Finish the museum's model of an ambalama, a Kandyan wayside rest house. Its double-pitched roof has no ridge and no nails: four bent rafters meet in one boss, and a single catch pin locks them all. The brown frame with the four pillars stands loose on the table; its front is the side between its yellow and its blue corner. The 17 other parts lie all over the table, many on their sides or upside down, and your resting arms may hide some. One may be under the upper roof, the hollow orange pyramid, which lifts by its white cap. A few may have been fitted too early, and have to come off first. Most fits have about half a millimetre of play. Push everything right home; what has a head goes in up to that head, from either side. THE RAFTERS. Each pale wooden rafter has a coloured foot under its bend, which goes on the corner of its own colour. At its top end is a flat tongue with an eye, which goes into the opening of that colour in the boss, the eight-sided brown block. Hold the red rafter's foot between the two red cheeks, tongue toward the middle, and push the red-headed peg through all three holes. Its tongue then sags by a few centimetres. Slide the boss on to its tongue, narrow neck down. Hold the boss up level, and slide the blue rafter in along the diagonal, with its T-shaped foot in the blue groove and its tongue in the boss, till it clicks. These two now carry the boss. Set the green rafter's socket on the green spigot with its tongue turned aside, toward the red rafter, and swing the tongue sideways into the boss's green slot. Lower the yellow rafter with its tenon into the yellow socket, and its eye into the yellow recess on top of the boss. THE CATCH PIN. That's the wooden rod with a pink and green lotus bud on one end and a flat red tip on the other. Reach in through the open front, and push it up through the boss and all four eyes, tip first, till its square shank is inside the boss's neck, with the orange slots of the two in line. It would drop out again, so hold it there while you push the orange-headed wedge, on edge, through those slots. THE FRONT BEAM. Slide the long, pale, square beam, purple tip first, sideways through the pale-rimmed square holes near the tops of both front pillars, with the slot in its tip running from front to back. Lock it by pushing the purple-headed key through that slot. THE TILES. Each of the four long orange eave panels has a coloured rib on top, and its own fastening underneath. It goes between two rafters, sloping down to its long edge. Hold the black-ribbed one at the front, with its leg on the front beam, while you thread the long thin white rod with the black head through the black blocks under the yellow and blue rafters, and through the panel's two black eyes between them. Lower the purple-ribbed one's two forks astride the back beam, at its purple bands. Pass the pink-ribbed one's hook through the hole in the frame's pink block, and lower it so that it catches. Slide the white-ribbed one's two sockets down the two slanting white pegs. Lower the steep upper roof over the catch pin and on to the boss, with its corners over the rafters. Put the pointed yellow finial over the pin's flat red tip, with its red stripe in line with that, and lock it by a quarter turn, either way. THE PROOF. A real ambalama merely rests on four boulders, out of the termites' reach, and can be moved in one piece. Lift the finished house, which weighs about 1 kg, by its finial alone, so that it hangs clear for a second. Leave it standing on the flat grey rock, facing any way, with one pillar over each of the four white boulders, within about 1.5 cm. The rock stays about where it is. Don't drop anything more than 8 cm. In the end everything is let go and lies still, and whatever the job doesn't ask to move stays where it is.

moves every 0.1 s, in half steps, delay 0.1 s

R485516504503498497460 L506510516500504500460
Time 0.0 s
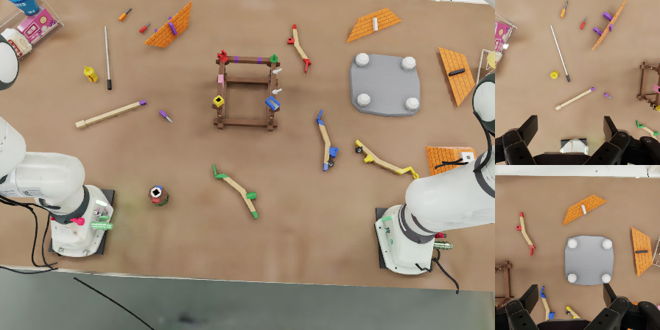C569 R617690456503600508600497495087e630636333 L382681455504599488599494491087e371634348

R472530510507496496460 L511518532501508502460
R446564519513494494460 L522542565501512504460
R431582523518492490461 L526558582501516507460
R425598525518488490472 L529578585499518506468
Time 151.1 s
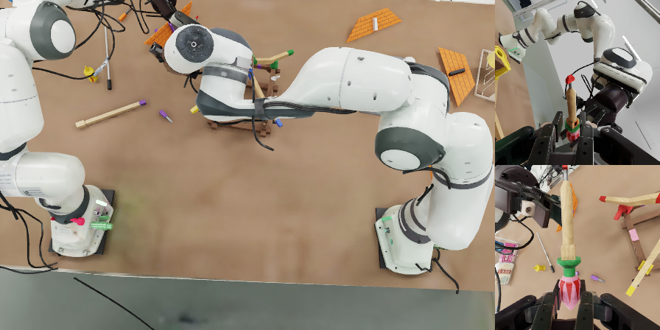C569 R449716406469582547582548470026e581655333 L457705425546494411464408487026e377670392

L475504549
L489502525
L498500507
hold
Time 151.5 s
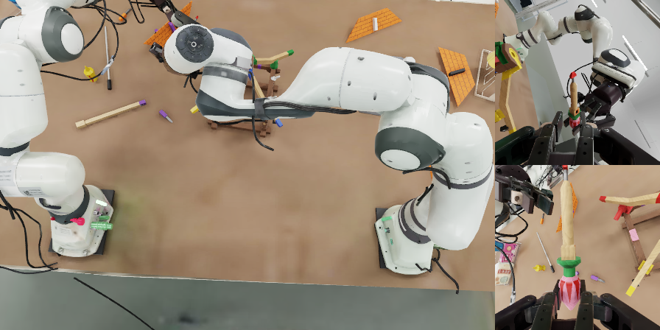C569 R449716406469582547582548470026e581655333 L452706433545494411464408487026e377680397

hold
hold
hold
R512510493506500495490 L489512515502494509505
R526520484514502489490 L478522526506490516505
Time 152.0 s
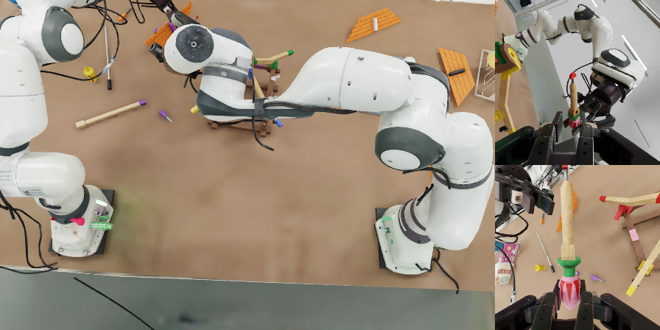C569 R449716406469582548583548471026e582655332 L453706434546495411465407487027e377679397

R553544467528506477490 L451542548511482530500
R569556458538506471490 L437558562515478540500
R576574453541506469490 L429568571517474543500
R575578459540506470490 L433568570517476543500
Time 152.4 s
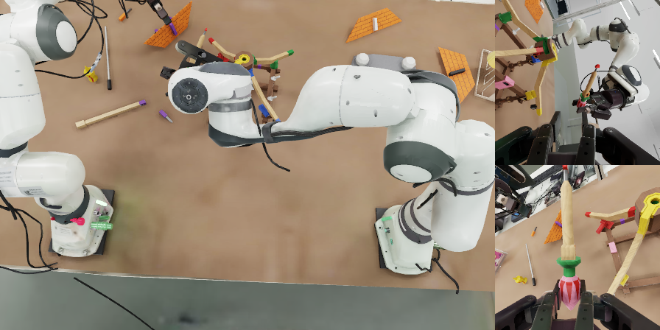C569 R460726399485574565590538478026e582652325 L442716445557515419491403476031e373677396

R572584464540506473490 L436570570520476543500
R566586464538506474490 L435568572521478542500
R563594466535506474490 L432568571523478541500
R557592469534506475490 L432570571523478541500
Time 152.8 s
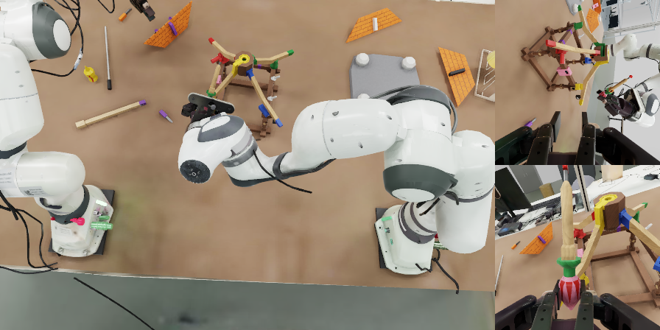C569 R475745390502554584596523483026e578653317 L427731461562545435527411464031e370674394

R554594471532504476490 L433570573526478541500
R553596470531504477490 L432570571526480538500
R548594476529504479490 L432570569528482537500
R543590480528504480490 L431572570528482537500
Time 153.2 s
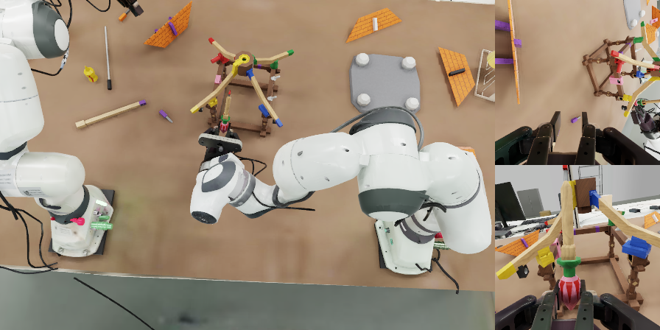C569 R487766383512533594598509484026e568664311 L411746477553573457557431455031e371670392

R533572499521504485490 L432570571529484536500
R529558513517504489490 L432568571529486533500
R518530532509502495490 L430570573533486530500
R511516535 L430570573533488530500
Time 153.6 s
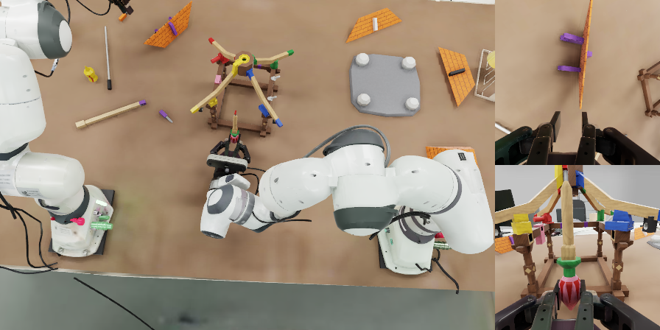C569 R494782383517517597599501483026e559677308 L396760493536591481577459451031e373668391

R506502529 L431568570533490527500
R506500523 L432568571532492526500
R503498510 L438562564529494523500
R503498503 L448552556525496518500
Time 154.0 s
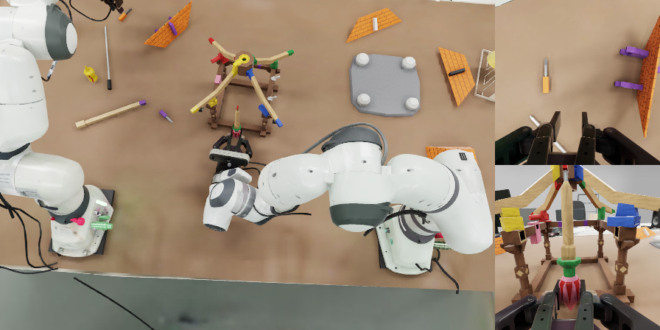C569 R496783389517517597598501483026e559679310 L380774509518598506586487451031e376669391

L468532539519498513500
Re498502488 L476524527513500510500
Re498502488 L490510513507500505500
L498504504
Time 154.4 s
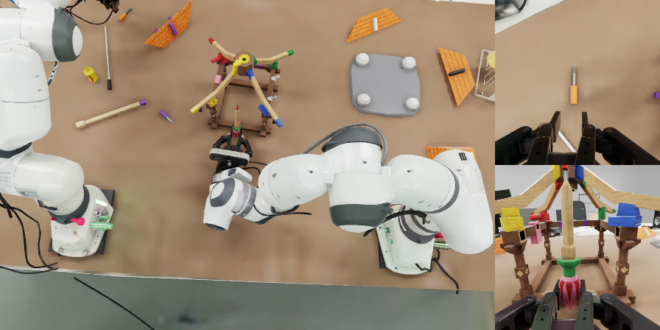C569 R495783389516517597599501483026e559679309 L373781516509598518588501452031e377672393

hold
R504498502
hold
hold
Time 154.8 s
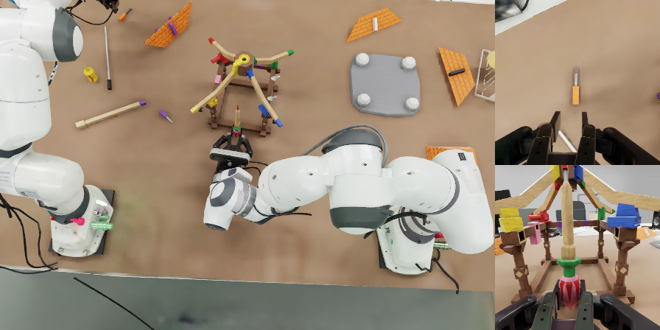C569 R496783389517517597599501483026e559679308 L373781516509598519588502452031e377672393

hold
hold
hold
L505530506497500503500
L510558512492500506500
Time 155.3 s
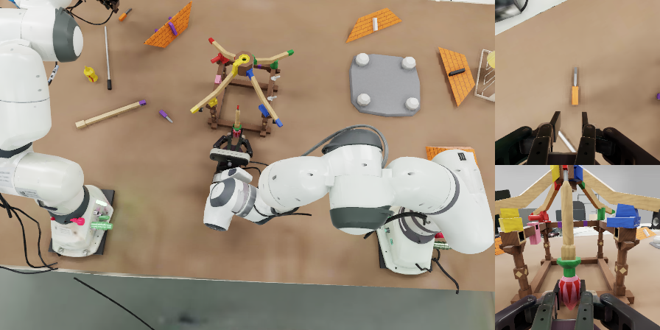C569 R496783389517517597598501483026e559679308 L373782516509598518588501452031e377674394

L511562517494500508500
L508550516
L502540512497500503500
L499538508
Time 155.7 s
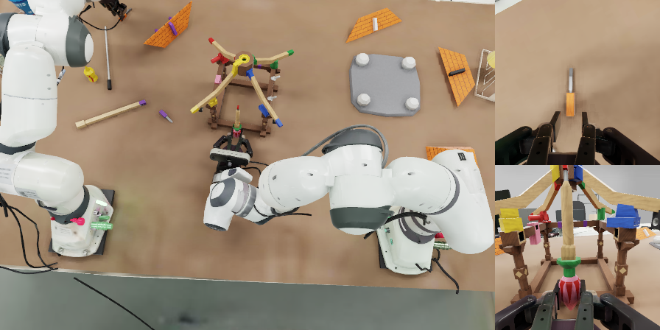C569 R496783389517517597598501483026e559679308 L376794518505599515588503452031e379683398

L500530510
L499508506502500499468
L498500504502500499468
L501500502500500500472
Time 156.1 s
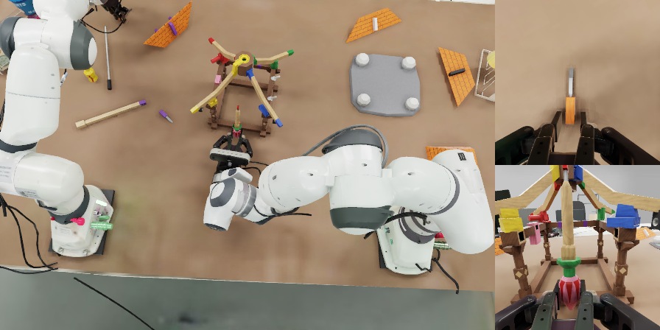C569 R496783389517517597598501483026e559679308 L376798519504599514588503452028e379688399

L501500502500500500481
L501500502500500500488
L498500501500500500489
L498502501500500500489
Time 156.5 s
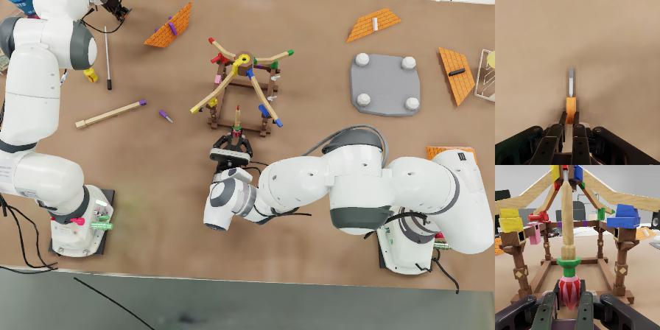C569 R496783389517517597598501483026e559679308 L376798520505599514588503452011e379687399

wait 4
L500490500
L500480500
L500460500
L500448497
L499438496
L499436496
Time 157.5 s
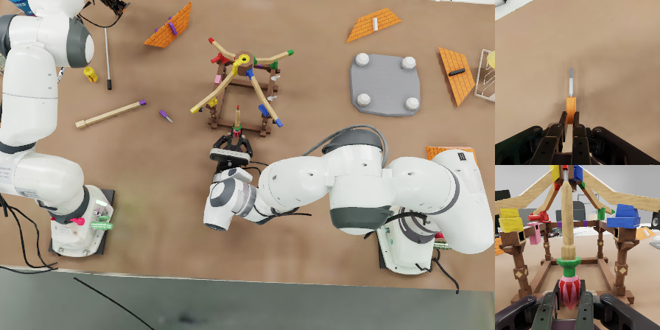C569 R496783389517517597598501483026e559679308 L376791520505599514588503452011e378684398

L499462496
L501492494
L500510497
hold
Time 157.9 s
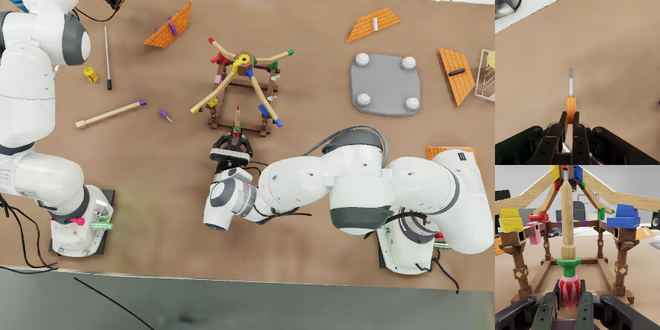C569 R496783389517517597598501483026e559679308 L376784520505599514588502452011e378680397

L501496502
hold
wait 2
R497498490502500499490 L514488486500504500490
R495498478 L527478473500510500490
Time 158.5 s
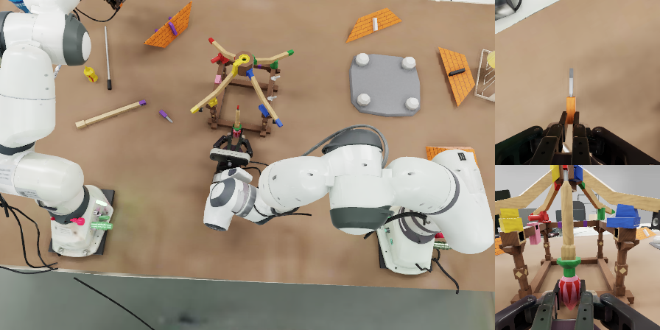C569 R496783389517517597598501483026e559679308 L376784520505599514588503452011e378680397

R493498472 L554456446502520499490
R492500475 L568446429503526497490
R498502507 L578442415502530496490
R504504530 L576446417500530497490
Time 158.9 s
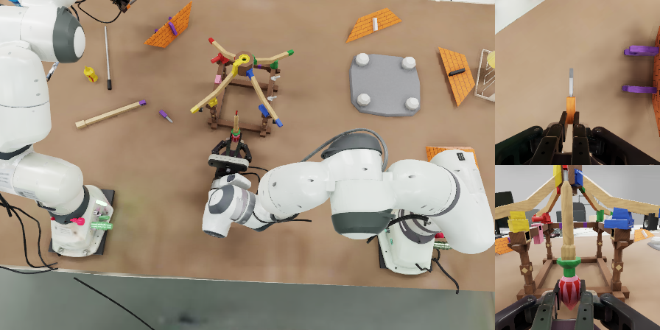C569 R495782384517516597599501483026e559679306 L389774508508599513579502438011e382665388

R508508553 L576454419500530497490
R506510557 L578454418503530497490
R506510557 L579456417503530497490
R504510556 L578456415502530496490
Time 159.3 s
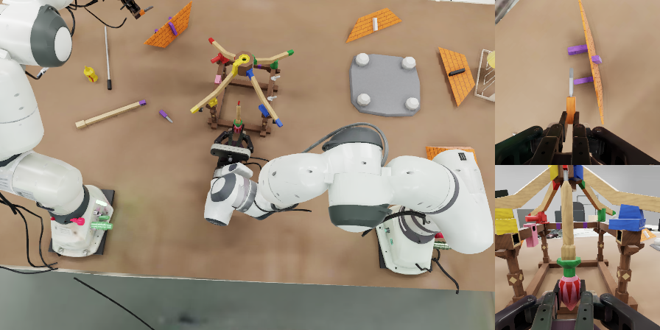C569 R497783393518516597598500482026e559679310 L404764493513599511565500424011e383652376

R505508550 L579462417502532496490
R503506544 L581464416502532496490
R500506528 L582468414500532497490
R498506520 L584468416500532497490
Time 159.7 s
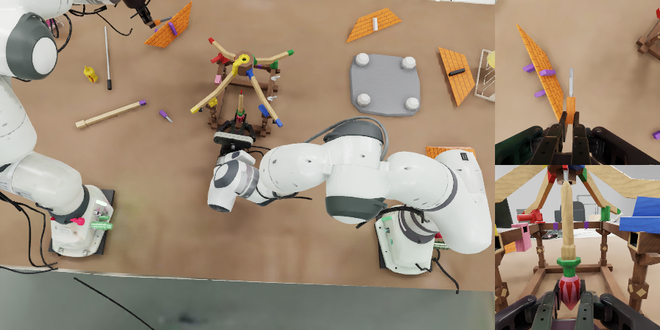C569 R499784404517516597598500482026e558680314 L423754473519598508542499409011e383641362

R496504508 L582474414500532497490
R495502504 L584476413502532496490
R496502501 L585480412502532496490
R497504503 L585482415502532496490
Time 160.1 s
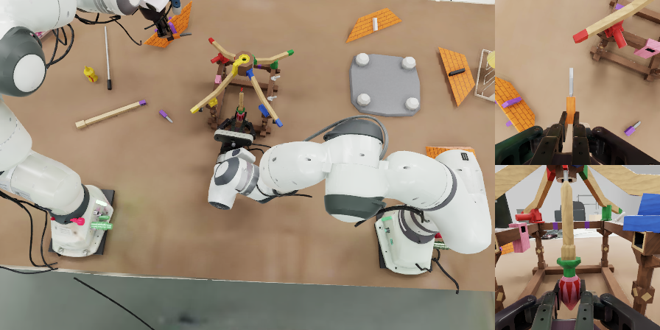C569 R499784406517516597598500482026e558680315 L442749454522597503518499402011e383637352

R498504501 L585486415502532496490
Re497506490 L585490415502532496490
Re497504490 L581494423502528496490
L579496435500524497490
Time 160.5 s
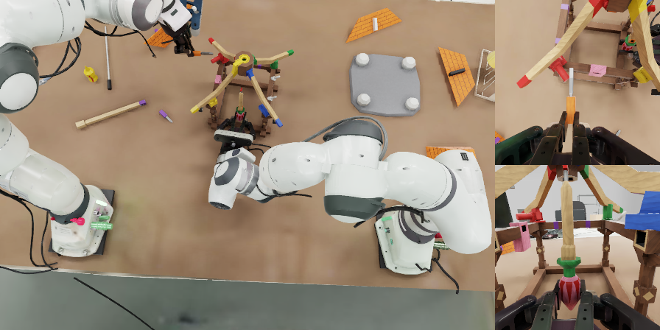C569 R499785406517516597599501483026e558681314 L460746436525597498494500400011e384634345

L565500459500516497490
L557502474500510497490
L538502490
L528500493
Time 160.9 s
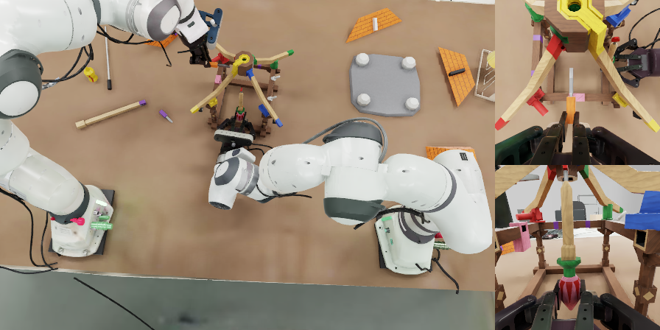C569 R499785406517516597599501483026e558681313 L473746427526596495483500401011e386635344

L511498501
L504500502
hold
hold
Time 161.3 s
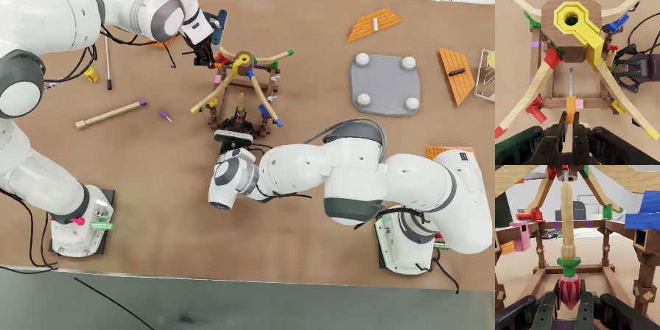C569 R499785406517516597599501483026e558681314 L476746426526596495483500401011e387635345

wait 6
R502502522
R505504540
R505506550
R502506540
R499504527
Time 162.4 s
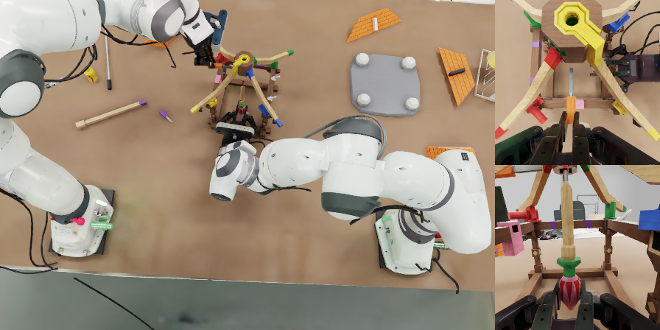C569 R500785413518516597598501482026e558682316 L476746426526596496483500401011e387635345

R499502514
R500502516
R500502516
R500502518
